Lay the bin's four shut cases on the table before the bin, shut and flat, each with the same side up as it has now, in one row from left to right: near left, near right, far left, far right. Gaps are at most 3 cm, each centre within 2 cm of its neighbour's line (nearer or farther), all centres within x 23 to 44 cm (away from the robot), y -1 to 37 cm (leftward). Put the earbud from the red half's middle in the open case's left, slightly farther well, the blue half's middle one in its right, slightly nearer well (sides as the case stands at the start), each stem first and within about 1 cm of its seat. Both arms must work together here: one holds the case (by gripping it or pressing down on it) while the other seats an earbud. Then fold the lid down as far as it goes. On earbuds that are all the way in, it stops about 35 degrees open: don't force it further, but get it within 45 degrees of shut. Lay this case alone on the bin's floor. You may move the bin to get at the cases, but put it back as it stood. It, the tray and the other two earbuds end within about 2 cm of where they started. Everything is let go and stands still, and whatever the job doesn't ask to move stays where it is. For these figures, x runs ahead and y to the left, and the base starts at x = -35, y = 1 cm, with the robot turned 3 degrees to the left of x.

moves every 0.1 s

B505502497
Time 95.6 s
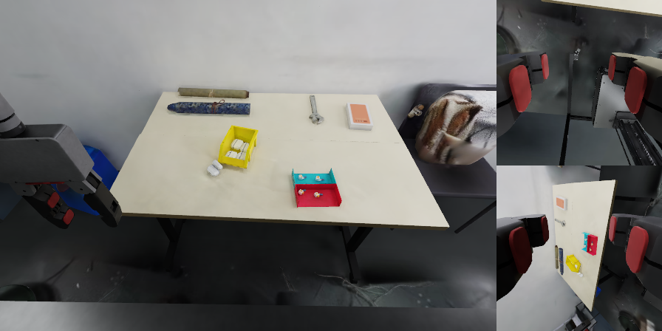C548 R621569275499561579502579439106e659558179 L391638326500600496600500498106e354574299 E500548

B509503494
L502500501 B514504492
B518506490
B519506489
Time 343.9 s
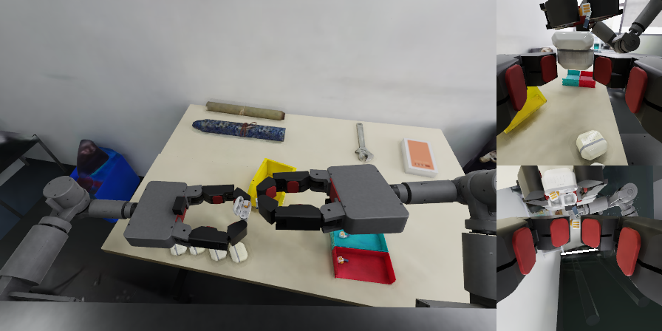C548 R497614327400510501497475403002e597630264 L493636329600501493493500400033e380627269 E500548

R480510500
R485508500
R490505499e505502494
R495503500e508502496
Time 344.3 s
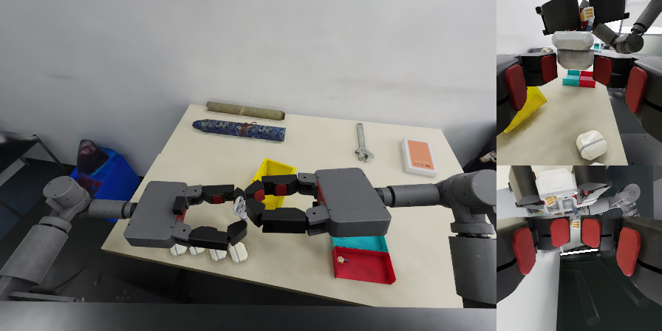C548 R492617327400510500497475403002e595630262 L493636329600501493493500400033e380627268 E500548

hold
hold
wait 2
R500500500500502500498 L500500500500499500490
R500501500500504500498 L500500501500497500490
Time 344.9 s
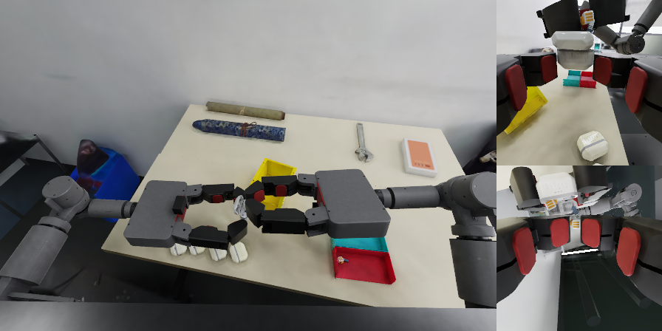C548 R492618327400509502496475403002e596631260 L493635330600501494494501400033e380628267 E500548

R500502500500506499498 L500501500500495500490
R500502500500508498498e505508473 L500501500500494500490
R500502500500509498498e507507471 L500501500500494500490
R500503500500509498498 L500500500500494500490
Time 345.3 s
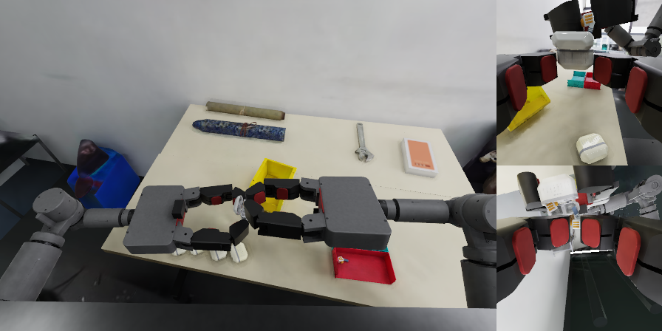C548 R492618327402512513484475404002e597634250 L493635330600500502502501400033e381631259 E500548

R500503500500509498498 L500501500500495500490
R500502500500508498498 L500501501500496500490
R500502501500507499498e507502478
R500501501500505499498e511501481
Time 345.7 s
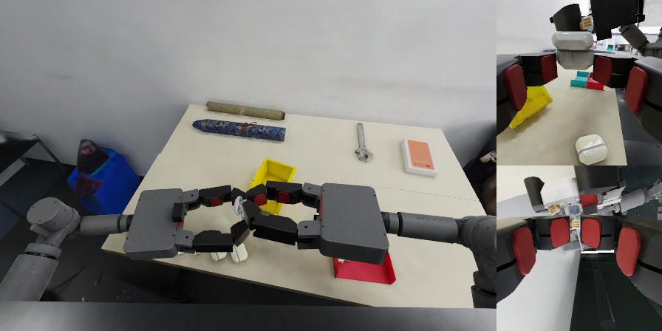C548 R491619327404514523474475407002e596635241 L493635330600500506506501400033e382633254 E500548

hold
hold
hold
hold
R500501500
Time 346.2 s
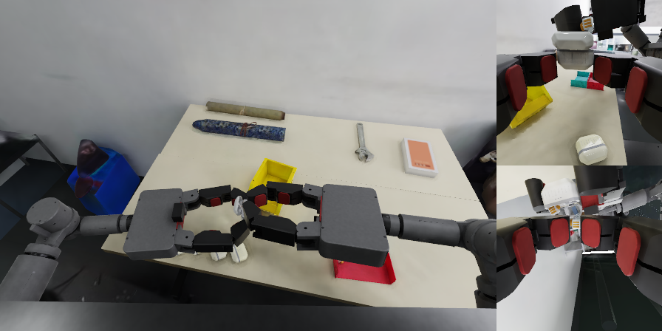C548 R491619327404515524473476407002e597635239 L493635330600500507507501400033e382633254 E500548

R500503500
R500504500
R500504500e509500496
R499504500e510500496
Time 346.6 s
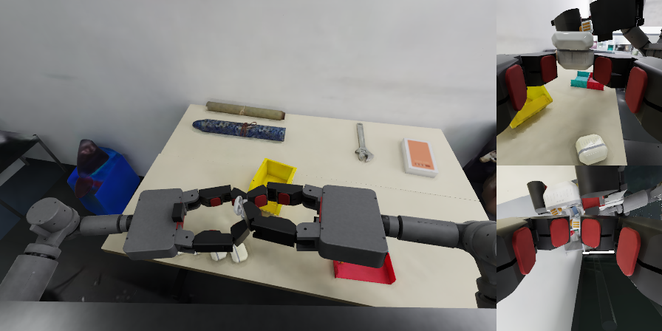C548 R491620327404515525472476407002e599635238 L493635330600500507507501400033e382633254 E500548

R500503499
hold
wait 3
R499501500
R498502499
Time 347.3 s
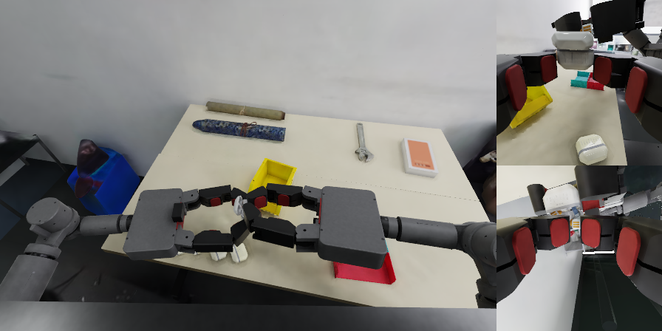C548 R491621327404515524473476407002e600635238 L493635330600500507507501400033e382633254 E500548

R498502498
R497502498
R497503499
R498503499e506500497
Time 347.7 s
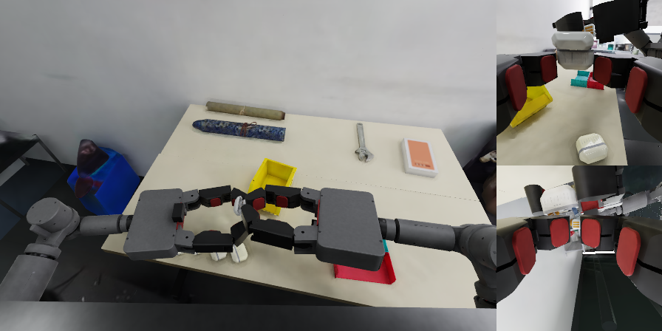C548 R490622326404514525473476407002e599635237 L493635330600501507507501400033e382633254 E500548

R499502500e507500497
hold
hold
hold
L500500500500499500490
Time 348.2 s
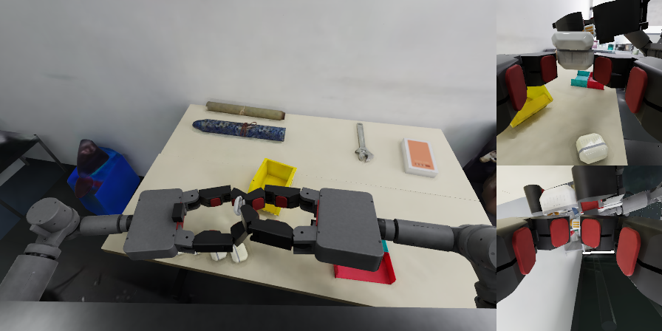C548 R490622326404514525473476407002e601635237 L493635330600501507507501400033e382633253 E500548

L499500500500498500490
L499501500499497500490
L499501500500495500490
L499500500500494500490
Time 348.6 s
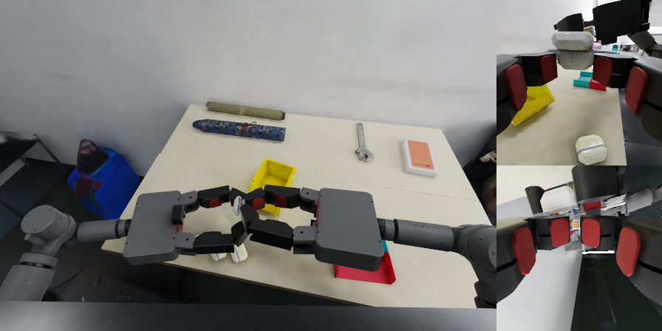C548 R490622326404514524473476407002e601635237 L493635330599500512512501401033e383634248 E500548

L499500500500495500490
L499501500500496500490
L499501500500497500490
hold
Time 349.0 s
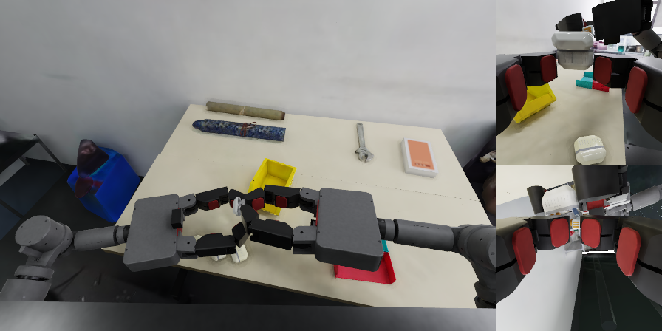C548 R490622326404514524473476407002e601635237 L493635330599500516516501401033e385635243 E500548

hold
hold
hold
hold
hold
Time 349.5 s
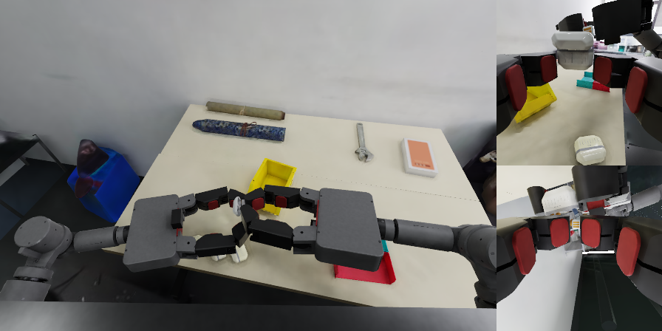C548 R490622326404514524473476407002e601635237 L493635330599500517517501401033e385635242 E500548

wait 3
R500501500
R499502500
R499502500
hold
hold
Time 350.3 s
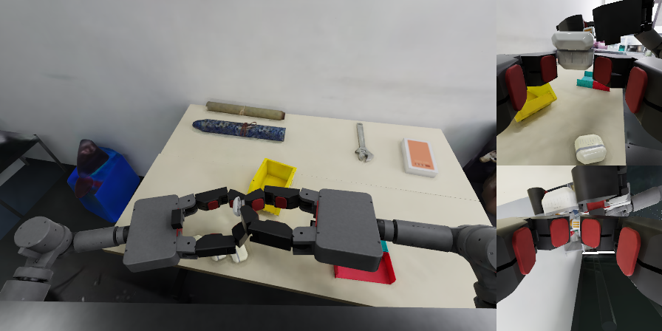C548 R490622326404514524473476407002e601635236 L493635330599501517517501401033e385635242 E500548

hold
hold
R503501499501500500540
R505500498502500500540
R506500498506501500540
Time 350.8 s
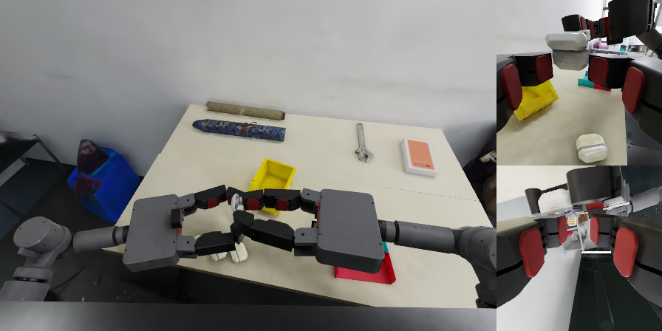C548 R491622326404514525473479406050e601635235 L492636330598501518518501402030e385635242 E500548

R507499498509501500540 L501500500500500500479
R509497498510500500540 L500500501500500500479
R511494499511500500531 L500500500500500500479
R510491499508500499514
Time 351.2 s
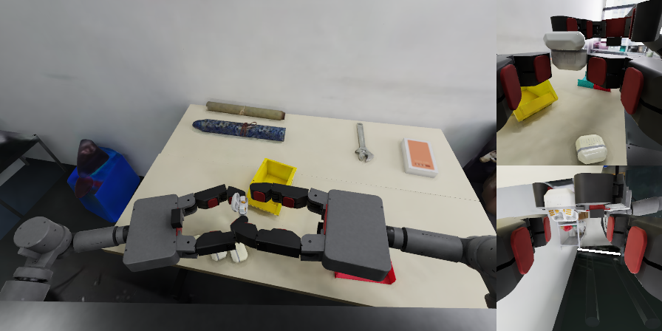C548 R494621325404511527472493404105e603635231 L492635330598500518518501402030e385635242 E500548

R509490498505500499500
R508490498
R507490498
R509488497499499497500
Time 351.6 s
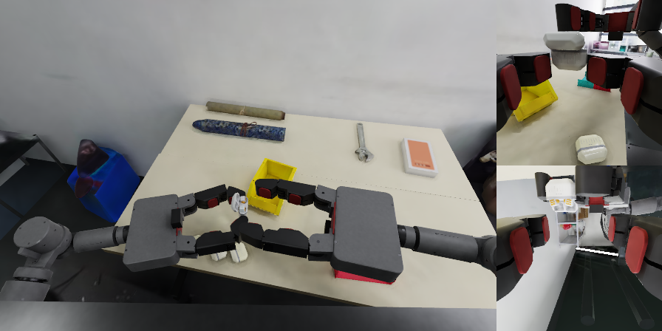C548 R498617324404511527472496404106e606634233 L492635330598500518518501402030e385635242 E500548

R512486496498498493500
R513488494497496488500
R514490493497494484500
R512493496498495486500e528479562
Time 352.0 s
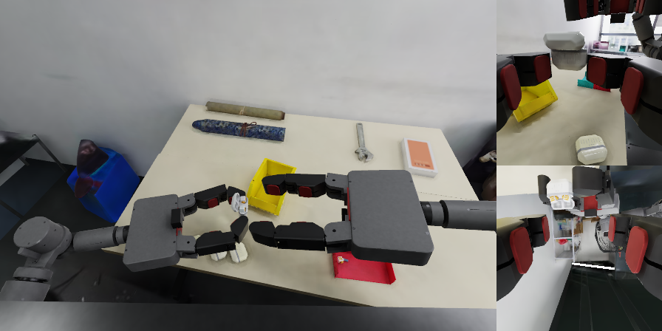C548 R503612322406529520477495403106e615630252 L492635330598500518518501402030e385635242 E500548

R508494497499497489500
R504498498499498494500
hold
hold
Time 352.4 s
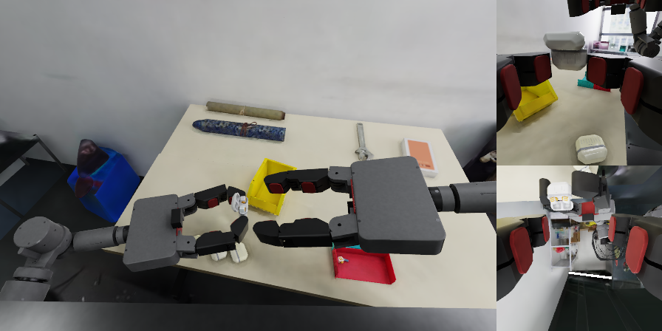C548 R504610321408535518479496402106e620626262 L492635330598500518518501402030e385635242 E500548

hold
hold
R501503500499500499500 L501502500500500502490
R502506500498500498500 L503505501500501504490
R505512501497499495500 L507510501499502506490
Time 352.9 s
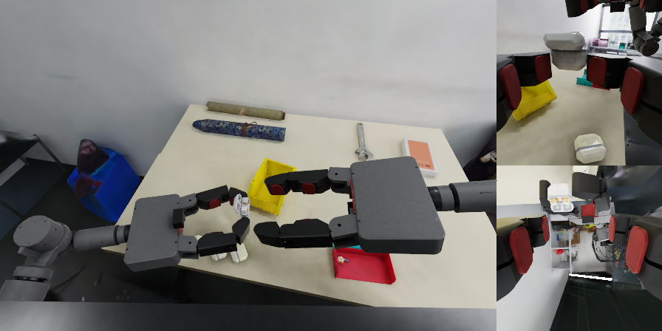C548 R505612321409538517480494402106e620625264 L494637330599504516516501401030e385635243 E500548

R507517501496499492500 L509514500499503509490
R508519502495499491500 L511517500499503512490
R507520502495499491500 L513520501499504513490
R508521502494499491500 L513521501499504514490
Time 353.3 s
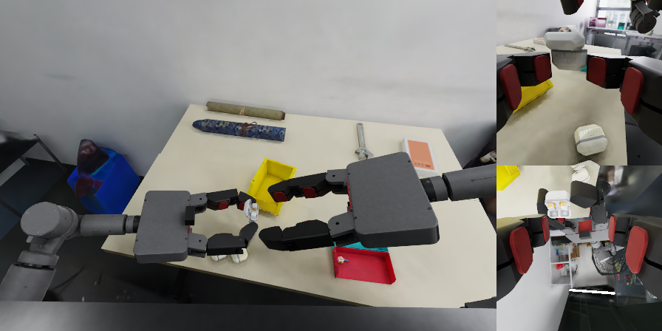C548 R508620321414550512480489403106e622620272 L499644330597521511511501401030e384634250 E500548

R508521501494499491500 L513520502499504514490
R508520501495499492500 L513520502499504514490
R507520501495499492500 L513521502499504514490
R502517502496499493500 L514521501500504514490
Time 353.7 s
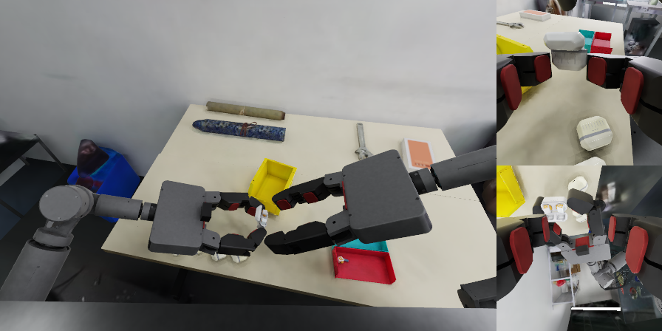C548 R511629322421561506480484403106e622615279 L504653330591541505505501400030e386631262 E500548

R497514502497499495500 L514520501500504514490
R491511502 L512517501499504512490
R488509501 L510515502499503510490
R490506501 L507511501500502507490
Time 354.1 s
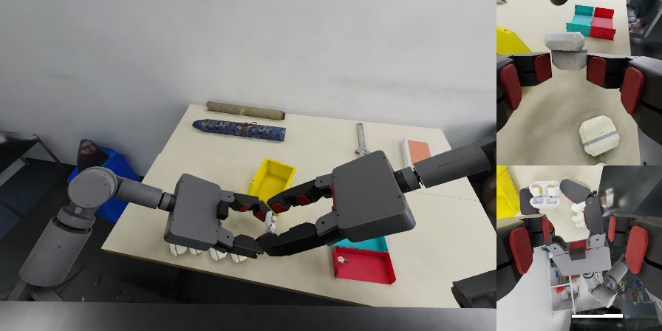C548 R508633322423564505480483404106e619614281 L509660330583555500500500400030e391628272 E500548

R493504501 L505507501500502505490
R496502501 L502503501
hold
hold
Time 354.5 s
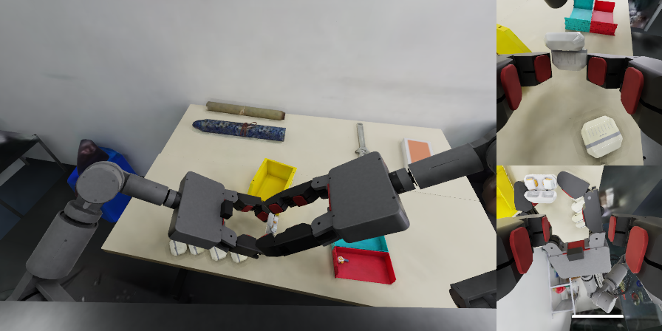C548 R506634323423564505480483404106e618615281 L509661331581558499499500400030e392626275 E500548

hold
R497505501498499501500
R494510502497498503500
R495511501498498503500
R496510500
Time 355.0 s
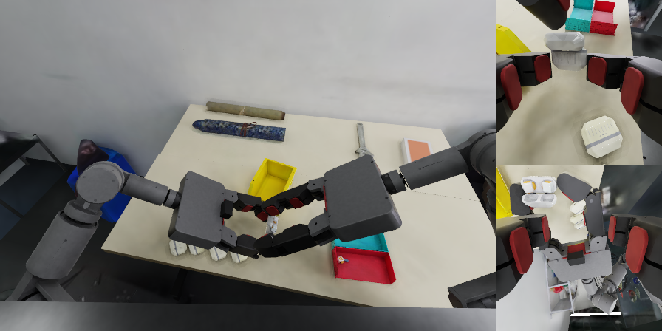C548 R505638323421562501483480404106e618616279 L509661331581558499499500400030e392626275 E500548

R502508498
R507507497
R510506497
R510504498
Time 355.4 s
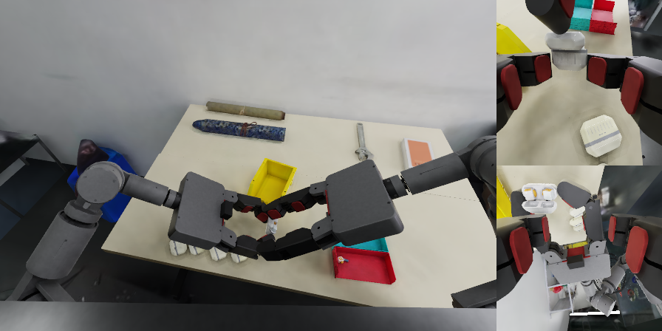C548 R507640322421561501483479404106e619618276 L509662330581558499498500400029e392626275 E500548

R511504498
R511504497 L500500500500500500481
R508505497 L500501500500500500481
R505505498 L500500500500500500481
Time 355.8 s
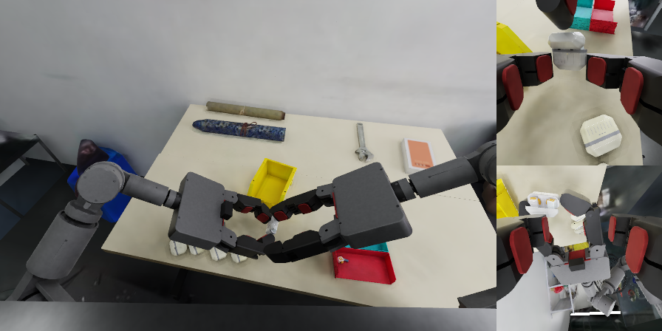C548 R511642322421561501483479404106e622619274 L509662330581559499499500400028e392626275 E500548

R503503499
hold
hold
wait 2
R500502499
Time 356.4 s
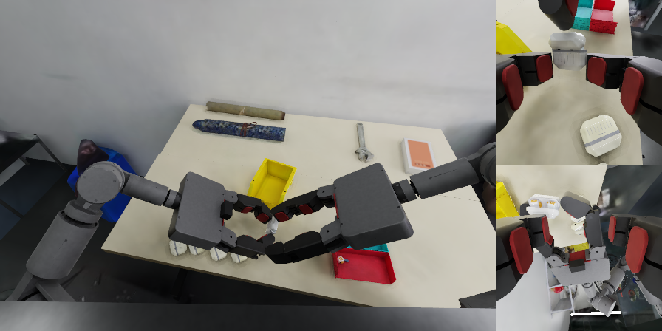C548 R511642321421561501483479404106e622619273 L509662330581559499499500400028e392626275 E500548

R500504499
R500505499
R501505499
R501505499
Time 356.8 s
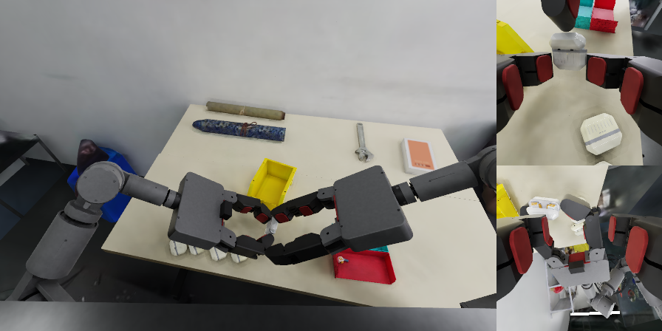C548 R512644321421561501483480404106e622620272 L509662331581559499499499400028e392626275 E500548

R501504499
R502500499
R503497500
R504492501
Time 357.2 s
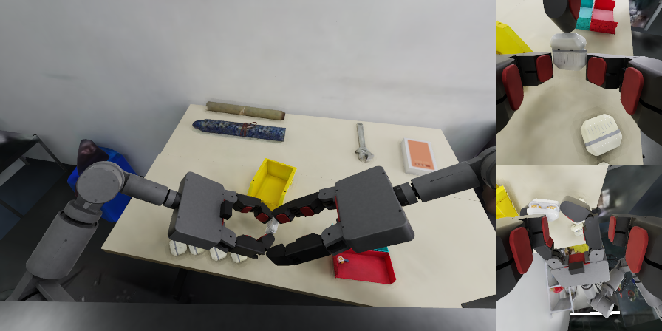C548 R512644321421561501483480404106e623619272 L509662331581558499499500400028e392626275 E500548

R505488502
R505486503
R504485503
R502491502
